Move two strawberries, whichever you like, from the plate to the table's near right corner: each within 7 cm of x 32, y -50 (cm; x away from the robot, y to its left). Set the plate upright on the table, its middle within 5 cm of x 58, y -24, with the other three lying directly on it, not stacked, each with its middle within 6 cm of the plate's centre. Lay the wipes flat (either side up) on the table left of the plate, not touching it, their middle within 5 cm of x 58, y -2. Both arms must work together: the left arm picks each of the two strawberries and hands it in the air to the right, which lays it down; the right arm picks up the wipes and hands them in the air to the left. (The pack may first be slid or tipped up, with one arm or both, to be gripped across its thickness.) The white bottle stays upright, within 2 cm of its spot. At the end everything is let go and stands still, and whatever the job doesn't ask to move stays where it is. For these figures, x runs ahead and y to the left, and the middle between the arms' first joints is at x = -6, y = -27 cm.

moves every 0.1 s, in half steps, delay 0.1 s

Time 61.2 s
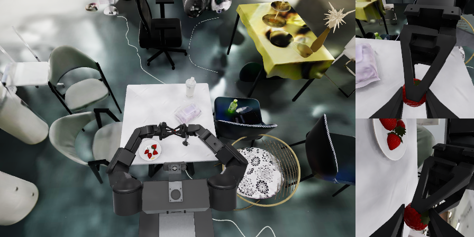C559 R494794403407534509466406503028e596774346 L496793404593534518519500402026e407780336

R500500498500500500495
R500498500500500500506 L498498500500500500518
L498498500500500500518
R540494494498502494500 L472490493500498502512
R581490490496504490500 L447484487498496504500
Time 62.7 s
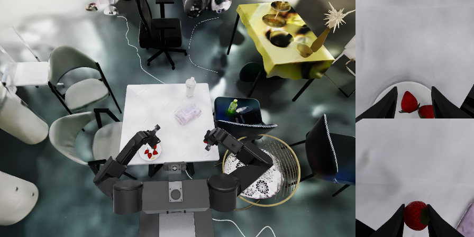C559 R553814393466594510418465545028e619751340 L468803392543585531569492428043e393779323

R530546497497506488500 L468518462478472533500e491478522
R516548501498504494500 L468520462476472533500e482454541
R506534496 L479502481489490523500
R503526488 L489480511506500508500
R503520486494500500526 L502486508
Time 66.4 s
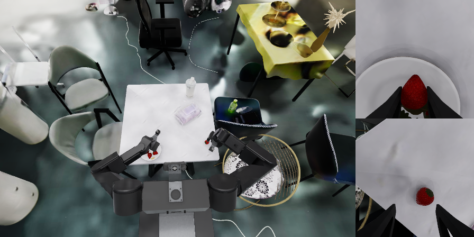C559 R560813392474596508416473548053e622747339 L461821388513596523586500449030e392770333

L502502500500500500492
L504502498500500500492
L504502498500500500495
L504502498500500500506
R466484508507494516500 L502464504502504496500
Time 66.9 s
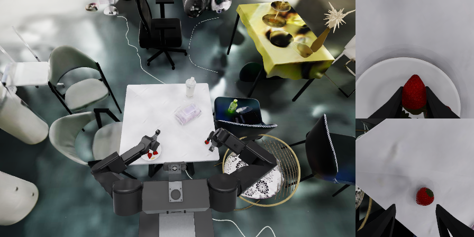C559 R560813392474596508416473548053e622747339 L461821388513596523586500449028e391770333

R431468515512486535500 L502428508506508492500
R415464512514484541500 L519410519517520479500
R416476502510484539500 L526414531525526471500e466458500
R410482498510482541500 L541442530528532465500e476472495
R402480501510482543500 L553456531532540462500
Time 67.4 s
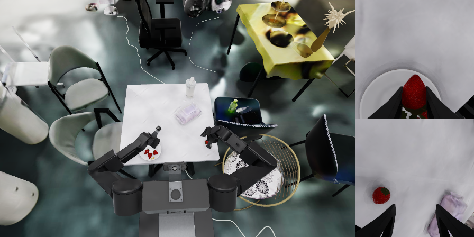C559 R545802397446583516424444532053e622749337 L469807391534589529576492435028e388766333

R406480503510484543500 L557468531530538459500
R412484506508484540500 L550474537528536459500
R415486510506486540500 L554474539528538459500
R413486512508486542500 L560470545530536457500
R413488512508486540500 L560468551530536457500
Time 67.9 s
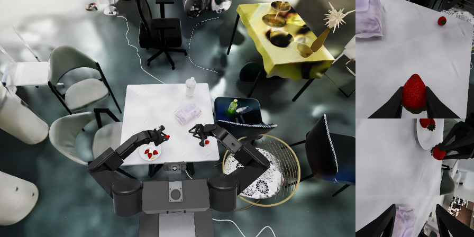C559 R522790400417554514447416510053e616757339 L487798396577557527539491408028e389765335

R415492510506486540500 L558474549528536459500
R448504507499492524500 L528488541515518479500
R482522503492500506500 L501498530
R500526498494502500500 L487498511
R502522498 L488496509e496502494
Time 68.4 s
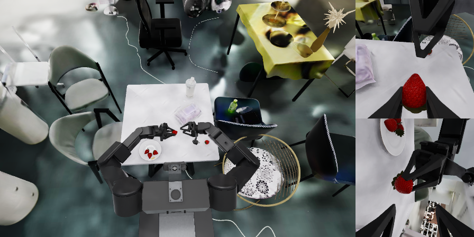C559 R509785402406534508466406500053e608765343 L498794402593533516517499401028e399767344

R500524498 L490494506e496502494
R502524498494502500500 L494494506
R500520496 L498504498
R500510496 L496504498
R498504498 L496504498
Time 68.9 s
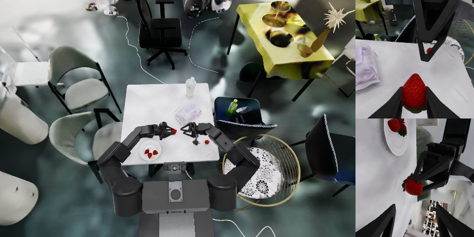C559 R509787402407535509465406502053e608766342 L497792404593533517518500402028e399767343

L498502498
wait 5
R468512504
R437522509
R430522507
R442516503
R465512510
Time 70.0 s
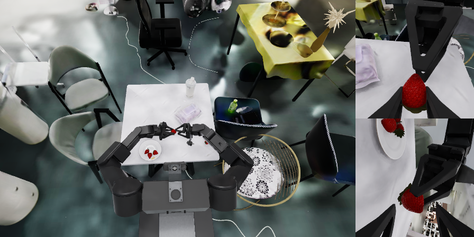C559 R499791402406533508467406503053e601770345 L496793404593533517518500402028e398767343

R467510510
R480504507
R490496506
R502494508504500496495
R502492508504500498495
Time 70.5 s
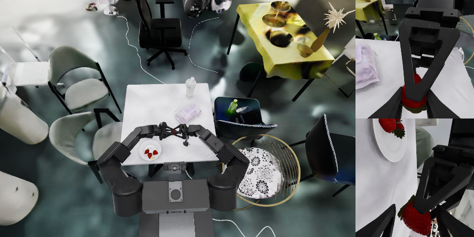C559 R494794403406533508467406504052e597773347 L497793403593533517518500402028e398767343

R500492508504500498492
R502492508502500498492
R500492506504500498492
R502492506502500498492
R500498502500500500492
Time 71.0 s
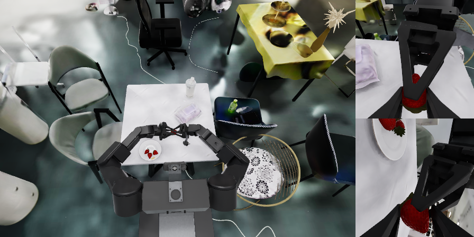C559 R494794403406534509466406503039e597772347 L497793403593533517518500402028e398767343

R500496500500500500492
R500496500500500500492
R500496500502500500492
R500496500502500500492
R500496500500500500492
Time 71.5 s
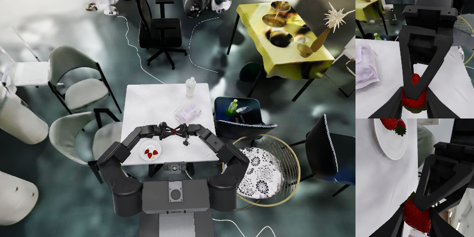C559 R494794404407535509465406504028e597772347 L497793403593533517518500402028e398767343

R500498500500500500495
R500496500502500502495
R500496500500500500506 L498500500500500500516
L496500500500500500516
R534492494500502496500 L470492495502500502511
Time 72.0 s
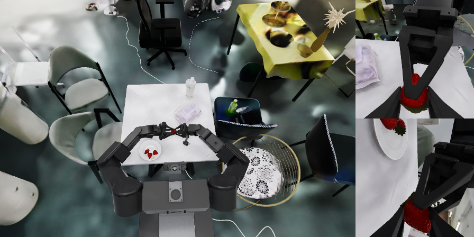C559 R494794404407535509466406503028e598771347 L496793404593533517518500402037e397766343

R569488485498502494500 L444486489504502502500
R608512471489510475500 L423492480518510509500
R622538464482518457500 L417500478531516514500
R615540448482516453500 L419504472535520516496
R607538443484516455500 L419504470539522518500
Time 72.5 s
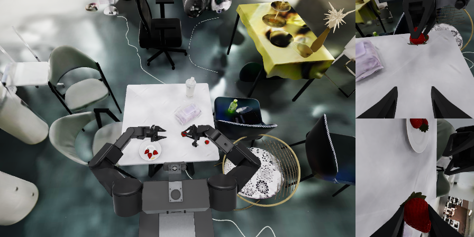C559 R515797400418555514447417515028e610763342 L481794398591539514508516402042e389762337

R607540441482514453500 L419506468539524518494
R609542443480516453500 L422504464537526516500
R609538449482516453500 L424506464537526518495
R607538449482516453500 L424508460539526518500
R594540457484514459500 L424512456537528520495e456462450
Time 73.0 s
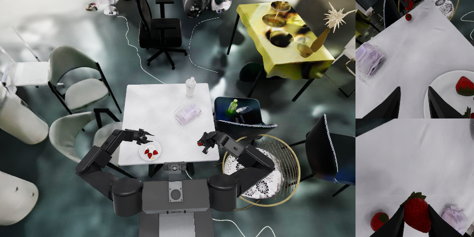C559 R544809388451586514422450538028e622753335 L460797392586550511481550416034e377753327

R580540462488510465500 L424516452535528520500
R555542473491508476500 L428514456537526518495
R537540484495506484500 L422518456537526520500
R519546489496504492500 L420518456535524520495
R508554490494502496500 L420522456535524520500
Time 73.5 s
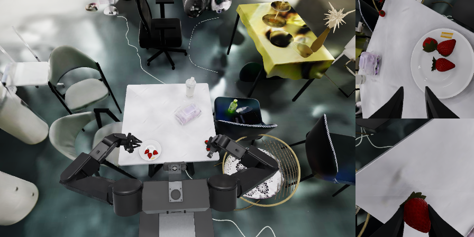C559 R557816383472595511417470546028e624750334 L439801383578561513453571447026e367743315

R509546486492502498500 L424520456533524520500
R503532484492502498500 L424524458531522520500
R503518486496500500526 L445526469525518515500
R501516488496500500526 L461532480515512513500
R507480488494502498518 L490538494508506506500
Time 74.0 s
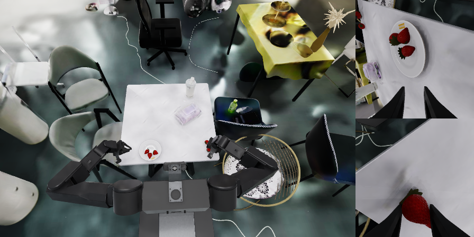C559 R558819384473596511417471547043e623750335 L423805375571568517434573481024e362735304

R511442489494502498500 L512540503
R484430533502508502508 L528544505
R474432585510516500508 L538544508
R450460612508524504513 L522528503
R434480621504526504509 L506514500
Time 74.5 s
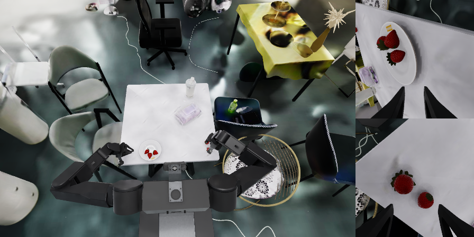C559 R557810390477597512420474554061e620749339 L427813375570569517433572484024e364740306

R440486625502530502514e414520584 L498506502
R444482631504532502510 L498506502
R451482632502532502514 L498506502
R452488628502532502509 L498504500
R452490628502534500514
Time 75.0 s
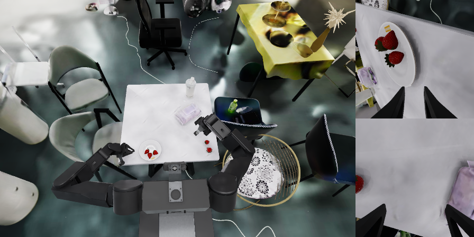C559 R542806419479596521435471570080e598754359 L427814375570569517433572483024e364741307

R450488626500534500510
R450488624500532502514e388444573
R454488622500532500510e380420572
R488496572496522496506
R507510522494512496500
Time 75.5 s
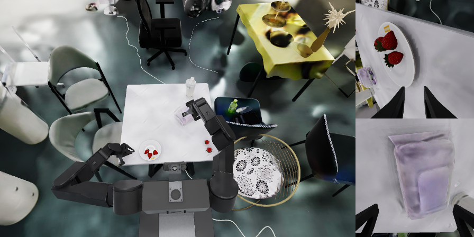C559 R527801449483594529453466582098e574746375 L427814375570569517433572483024e364741307

R514514499496506498500
R514514497
R508512496
R508514494
R510512494
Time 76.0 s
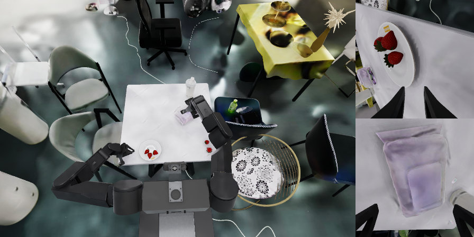C559 R527801451485594529455467583098e569743377 L427814375570569517433572483024e364741307

R506512494
R506512494
R504508496
R504502500
hold
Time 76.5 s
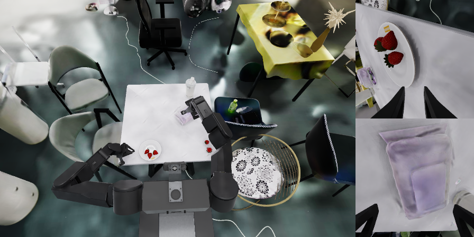C559 R528802450485595528456468584098e569744377 L427814375570569517433572483024e364741307

hold
R502496502
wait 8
R500518504 L508508500
R500540506 L516516499
R502554502 L528524501
R500562496 L534528502
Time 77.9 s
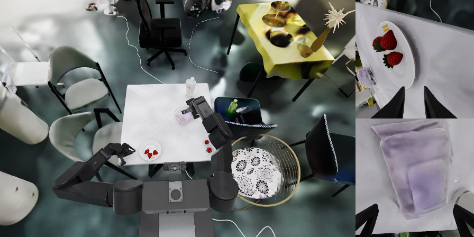C559 R530804453485594530457466584098e569744377 L429816376570569518433572484024e365742308

R488558491494498498500 L534526502
R483554489494496498500 L532522502
R487546489 L526518501
R491542488 L526516503
R489542487 L522512503
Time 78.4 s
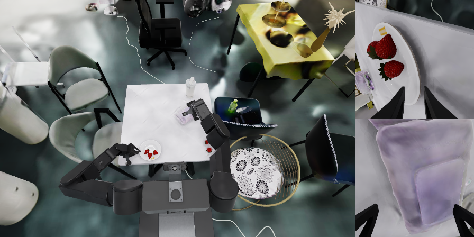C559 R531813454485594530457467584098e566744377 L436821378570569518433572483024e368748311

R485542487 L518508503
R483532487 L508502502500500500495
R485526485 L502500500500500500495
R485524485 L500498500500500500494
R485522485 L500498500500500500494
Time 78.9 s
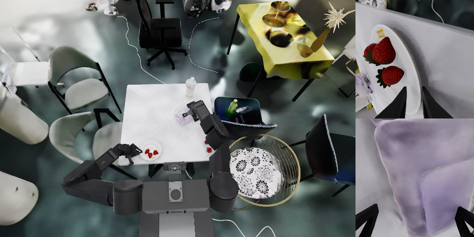C559 R531816454485594530457467584099e565745377 L439823378570569517433572483019e369750313

R485522485 L500498500502500500494
R485522485 L502498500502500500494
R485520485 L500498500500502500495
R487518487 L500498500500502500495
R491518488 L500498500500500500495
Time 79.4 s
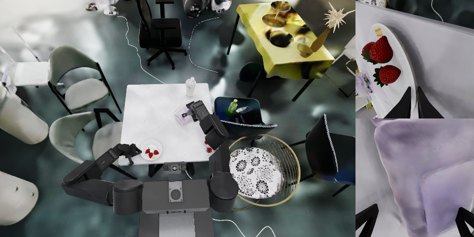C559 R530816454485594530456467584099e564745377 L439823378570570518433572483008e369750313

R495516488 L500498500500500500495
R497516488 L500498500500500500495
R497516488 L500498500500500500507
R497516488
R497516488
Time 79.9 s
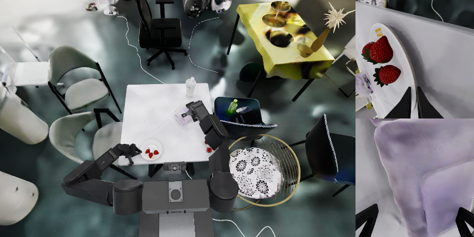C559 R529816454485594530456467583099e564746377 L439823378570570518433572483007e369750313

R497516488
R497516488
R497516488
R497516488
R497516488
R495516470 L502498510
R494516452 L503496520500496500500
R490520421496498506500 L504496538502492500500
R503518408 L508498550502490500500
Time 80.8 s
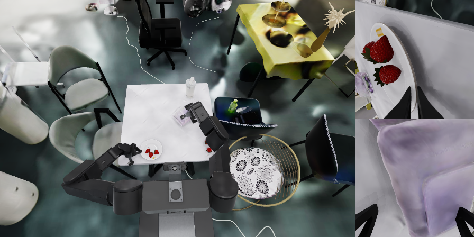C559 R527817449488595530455468584099e566751374 L440823379569570518432571482007e370751314

R503514402498500506500 L511500569500486500500
R501512400 L510498581500482498500
R497510398498498506500 L516498589502482498500
R499508398e530576427 L518500585502482500500
R503508398e528568427 L526498585502482500500
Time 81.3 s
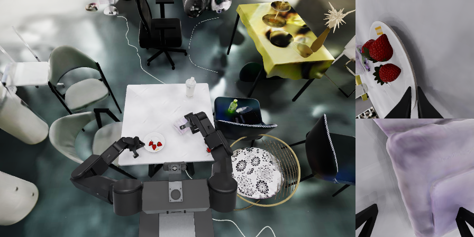C559 R526818428486594530457467584100e577772359 L444823394567570524435571475007e375756322

R513508403 L530498586502482498500
R511510402 L536498586500482498500
R517510405 L538498586500482500500
R517510405e539530438 L544498586500484500500
R515510405e549516444 L548498586500484498500
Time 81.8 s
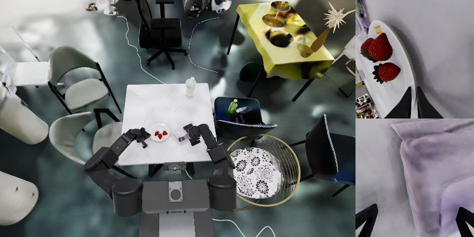C559 R524818405484594530457466584100e582784344 L454823413563570533438571467007e386761335

R515512403498496494500 L554500587500482498500
R511510400498496494500 L556500587500482498500
R509510434e551484478 L552498577500484498500
R510512464498494498500e546472502 L545498566500486500500
R518510491500494492500 L528500549498488500500
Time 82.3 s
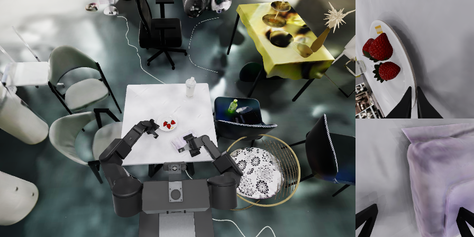C559 R523818387483594529459466584100e591786335 L468823431559569541443572461006e402764348

R518510495498498492500 L518502539498490500500
R516510497498498494500e529468517 L503504522500494500514
R516510497e535460522 L496504510500496500514
R522510497498496492500 L482500497500496500509
R520510495498500492500 L472500491
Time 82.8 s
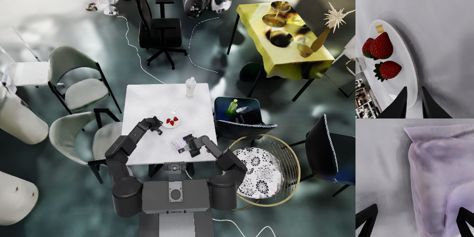C559 R523818387482594529457466584100e596780339 L473823436557570543444572458018e408764352

R520508497498500494500e523472511 L463488478
R520510497498500494500e525468515 L453480472
R522508497498498492500 L446456457
R520510495498498494500 L444434449
R520508497498498494500 L466450466
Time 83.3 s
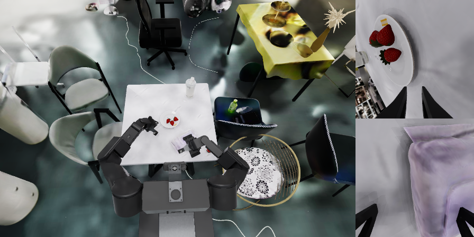C559 R523818387483594530457466584100e597777341 L463815431556570544445571457019e399761348

R520508497498500494500 L489482487
R520508497498500494500 L510506494
R520508497498500494500 L510510492
R520508497498500494500 L508510492
R520508497498500494500 L506510492
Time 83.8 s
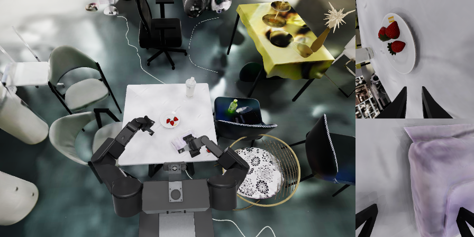C559 R523818387483594529457466584100e598777341 L459809429556569545445572458019e393759344

R520508497498500494500 L506510492
R520508497 L504508494
R520510497498500494500 L500504498
R520508497
R520508497
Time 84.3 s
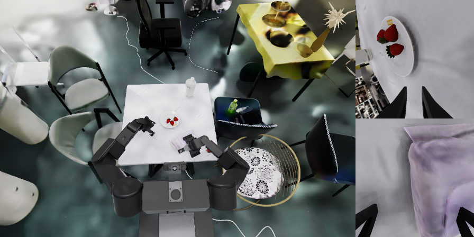C559 R523818387483594530457466584100e598777341 L460810428557570544445572458019e393760343

R519508473 L501496486502502494507
R522510451 L501490474507502488507
R521510431 L498490462511504485511
R518510425496496498500e537490472 L482490463511502487507
R512510424496496498500e537486478 L482488465509500488510
R516510423496494496500 L490482467511502487507
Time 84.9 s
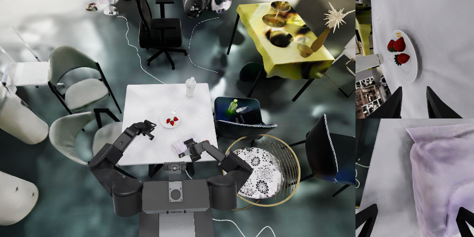C559 R525818378485594531459465584100e601778336 L462808421565560546452580464032e389763337

R512510420494494498500 L496482466511502487511
R512510418494494498500 L490486465511502487508
R512510420494496498500e529488475 L490486465511502487511
R514510421494496498500e531484479 L488486465509500486507
R518510421496494496500 L490486463509502488510
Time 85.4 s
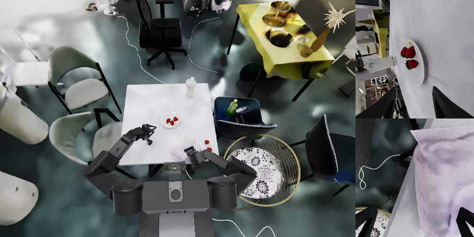C559 R525818364484594531458465584100e606778330 L462805413574545550463589473047e384766327

R516510423496496496500 L490486465511502489508
R509506446516496507500 L492486468511502487511
R505500474535496518500e541494432 L492488466509502486508
R503498482543498526500e546492418 L490488465509502488510
R500500496553496527500 L488486465511502489507
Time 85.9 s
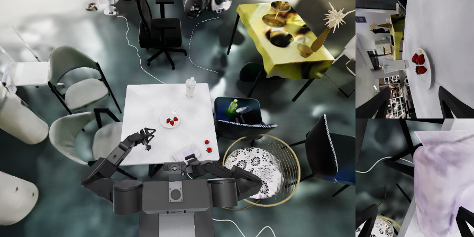C559 R525819356476584549462446575101e611779319 L463801405580531551475595482063e381768318

R490504492551498529500 L490486465511502487510
R490506498553498529500 L492488466509502486508
R500518508551500525500 L492490466509502488511
R509530514549502520500 L490488465511502489508
R507530522551502521500 L490488465511502489510
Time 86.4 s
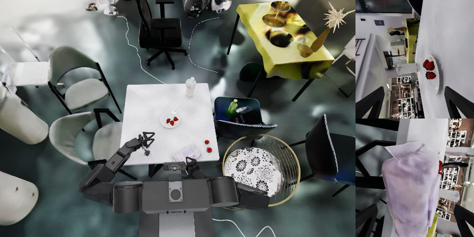C559 R520816358456536582484407533101e615781302 L463798396584515552488599492078e380770310

R501530526553504523500 L492490466509502488507
R501530518529504511500 L492488466509502488511
R509534512 L492486466509502486508
R511506511500502498460 L491494480504502494500
R509494510502500500460 L492500494
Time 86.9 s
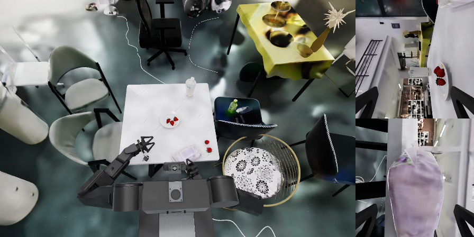C559 R518820360453506588497400506094e609787298 L463795388586500550500600499093e379772304

R509496510500500498460 L492496504
R511496513500502498468 L492494504
R511498511500502498483 L492494504
R510496508502500498486 L492496504
R508498506502500498487 L494494504
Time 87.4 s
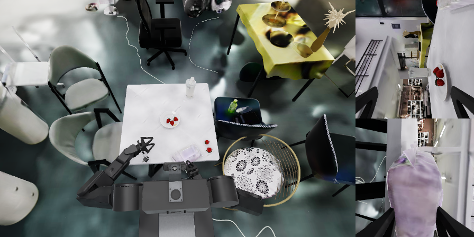C559 R518820360453506588497400506049e609786298 L463795387586500550500600499093e379772303

R504500504500500498487 L496496502
R502470502504498502490 L498496502
R502438500510496504490
R489422513512490507490
R467406526513486513490
